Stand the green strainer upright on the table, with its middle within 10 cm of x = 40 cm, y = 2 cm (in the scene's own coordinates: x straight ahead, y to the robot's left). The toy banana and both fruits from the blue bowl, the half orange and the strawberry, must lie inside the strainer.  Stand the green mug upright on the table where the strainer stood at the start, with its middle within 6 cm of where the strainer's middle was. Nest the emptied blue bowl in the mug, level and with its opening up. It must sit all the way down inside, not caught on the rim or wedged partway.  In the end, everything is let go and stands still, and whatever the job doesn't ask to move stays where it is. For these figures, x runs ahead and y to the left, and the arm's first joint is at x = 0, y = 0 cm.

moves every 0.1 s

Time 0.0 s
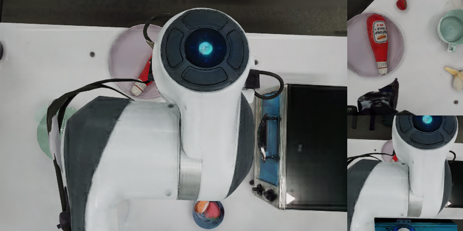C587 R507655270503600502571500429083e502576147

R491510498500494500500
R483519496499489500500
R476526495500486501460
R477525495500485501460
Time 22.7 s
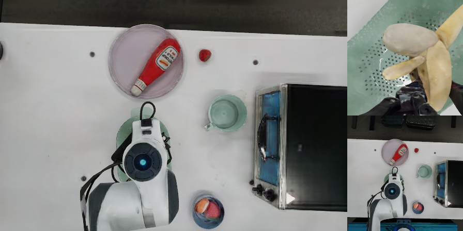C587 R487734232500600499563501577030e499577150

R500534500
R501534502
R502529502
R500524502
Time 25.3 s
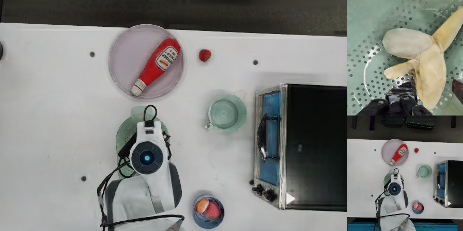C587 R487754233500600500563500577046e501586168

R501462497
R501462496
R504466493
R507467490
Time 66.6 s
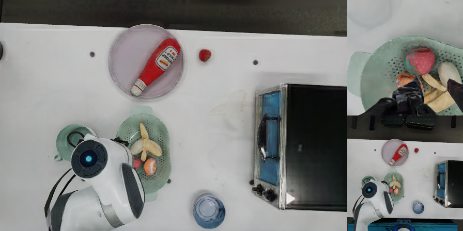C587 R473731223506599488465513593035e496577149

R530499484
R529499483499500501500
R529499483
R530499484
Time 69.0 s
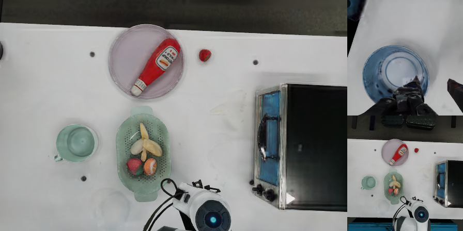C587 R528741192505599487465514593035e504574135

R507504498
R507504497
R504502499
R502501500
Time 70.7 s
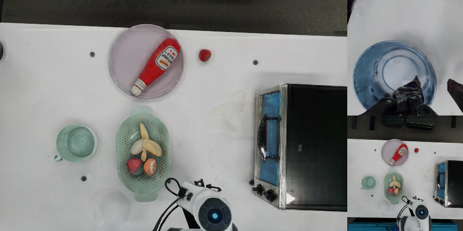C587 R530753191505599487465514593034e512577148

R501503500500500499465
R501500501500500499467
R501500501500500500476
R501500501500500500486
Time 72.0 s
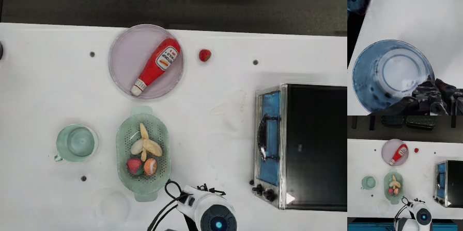C587 R530736191506599487465514593004e502573128

R495465500
R493465502
R485470507
R480474510
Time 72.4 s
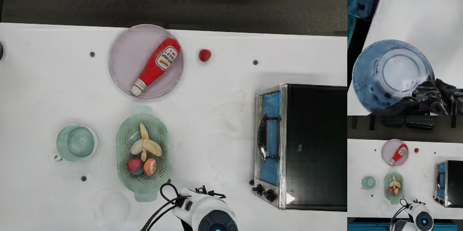C587 R527723193506599487465514592004e497573114

R473483513500501501496
R470488514
R469494515501500501496
R469497516
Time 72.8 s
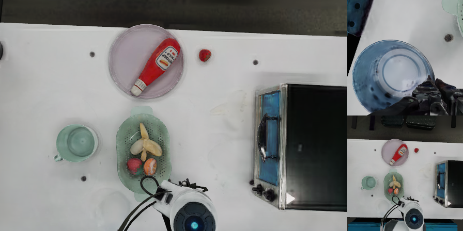C587 R515719199505599489465512593004e497574113

R469499517501500501496
R469500518
R469499517501501500496
R469499517
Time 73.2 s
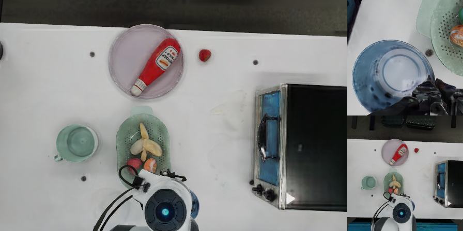C587 R502718206504599490465511593004e497573118

R469498517501500501496
R469499517
R469499517501501501496
R468499517501501500496
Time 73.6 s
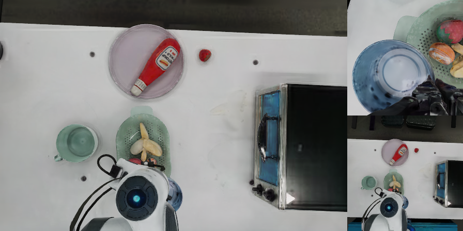C587 R490718213503600491465509593004e497573124

R468499517502500500496
R469499517
R469499517
R469499517500500501496
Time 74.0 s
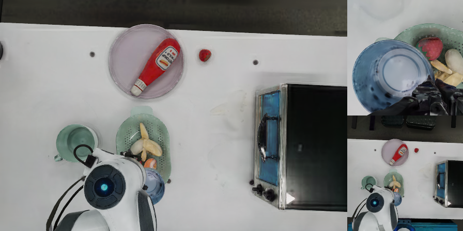C587 R477718220503600493464507593004e495573131

R470498517
R470498516501501500496
R469498516
R470499516501500500496
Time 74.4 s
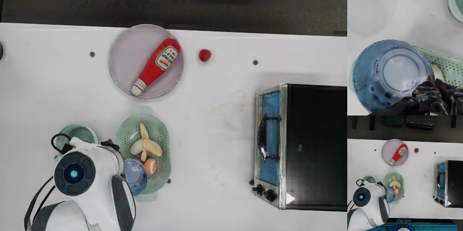C587 R464717227502600495465506593004e494574139

R470499517
R470498517501500500496
R469498517
R470498516501500500496
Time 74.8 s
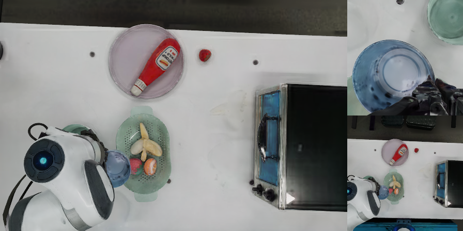C587 R452717234502600496464504593004e492576147

R471499517
R470499517501500500496
R469498516
R469498516501501500496
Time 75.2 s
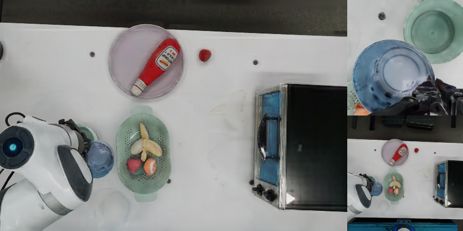C587 R439717241501600498464502593004e490580155

R470498517
R471499517
R482499510
R485501509501500500496
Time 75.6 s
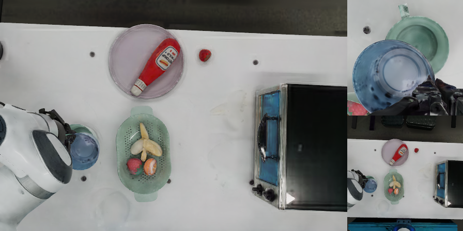C587 R430717246501600498465502594004e487584162

R485502509
R480504510
R488503507
R495504504
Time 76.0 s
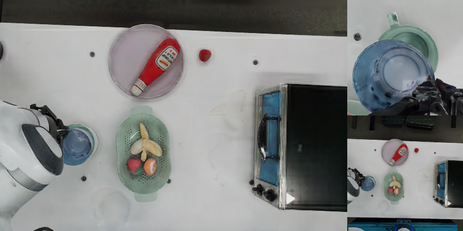C587 R424718249501600499465501594004e485586166

R497506503
R494508503
R495507504
R496504503
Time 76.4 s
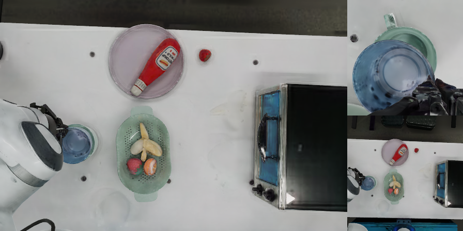C587 R422721250501600499465501594004e485588168

R496504503
R495505503
R496505503
R498502502
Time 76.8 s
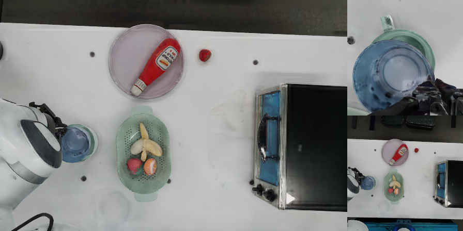C587 R421724251501600499465501594004e484589170

hold
hold
hold
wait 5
R497509497499500502496
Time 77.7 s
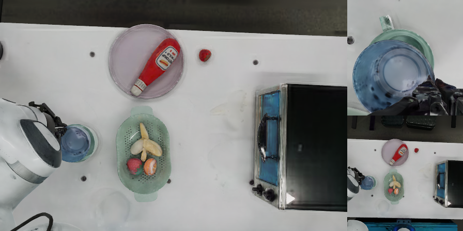C587 R421724251501600499465501594004e484590171

R494517495498499503496
R494526497
R497526500
R499522502
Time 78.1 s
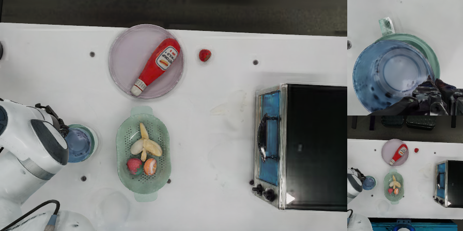C587 R420733250499600497464502593004e483593174

R499519501
R499513501
R499511501
R499509501
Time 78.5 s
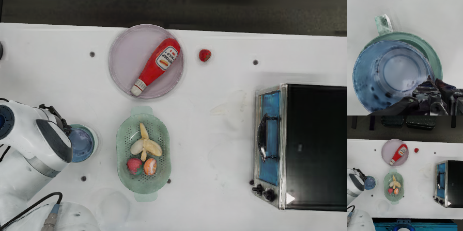C587 R420738250499600497464502593004e482595177

R499510500
R499507501
R499505501
R499506500
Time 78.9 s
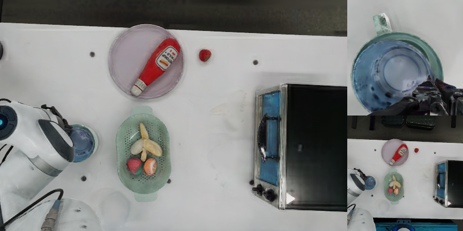C587 R420740250499600497464502593004e482596178

R499509500
R499510501
R499505501
R499502501
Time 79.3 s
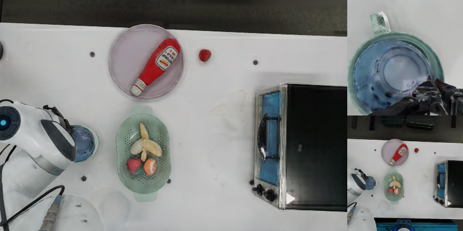C587 R420743250499600497464502593004e482597179

hold
hold
hold
R500500498500501500514
R501500496500500500511
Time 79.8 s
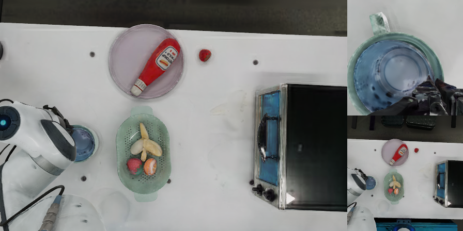C587 R420743249499600497465502593009e482597179

R501499497500500500510
hold
R499494500
R499489500
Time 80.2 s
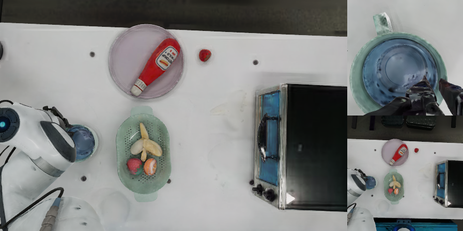C587 R420742249499600498465502593015e482596178

R500476499
R500468498
R500461498499500500540
R500459497499500500540
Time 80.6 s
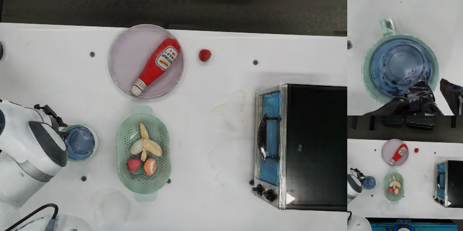C587 R420728249499600498465502594022e484591172

R500463498499500501540
R500468499500499501540
R500485499500499500540
R499496498499500500540
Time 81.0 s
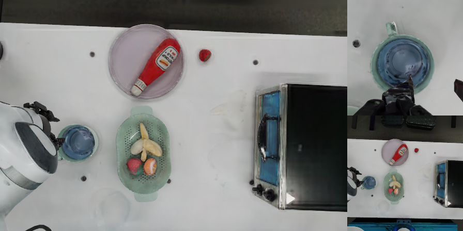C587 R420717249499600498464501593055e485587167

R499502498499500500532
R500501500500500501524
R500500500500500500515
R500500500500500500507
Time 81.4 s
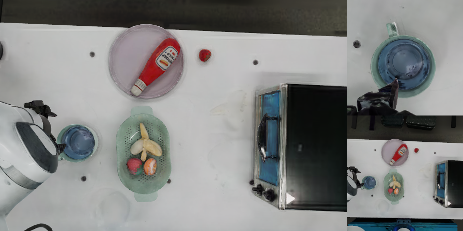C587 R420718249499600498464502593083e485587167

hold
hold
hold
hold
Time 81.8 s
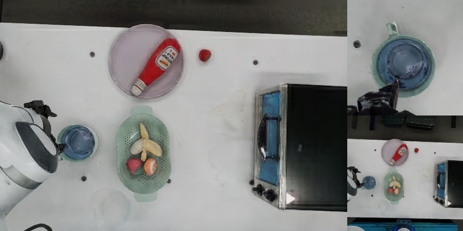C587 R420718249499600498464502593083e485587167

hold
hold
hold
hold
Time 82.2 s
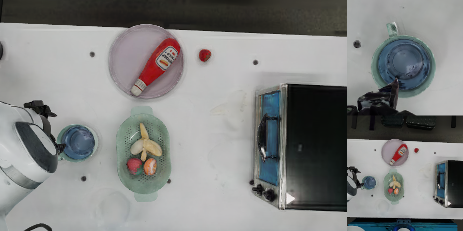C587 R420718249499600498464502593083e485587167

hold
hold
hold
hold
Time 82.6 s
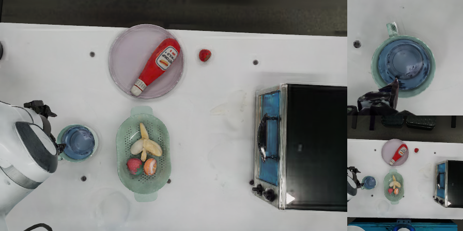C587 R420718249499600498464502593083e485587167

done
